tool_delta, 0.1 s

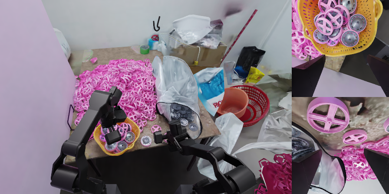R 134 774 463, -22 65 72, -97 -4 -26, 76. L -170 625 371, -15 99 8, 47 14 -87, 75. Camera 836, 2 72 69, 100 -2 0

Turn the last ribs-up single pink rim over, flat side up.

R533478487499498499501 L500500500500500500501
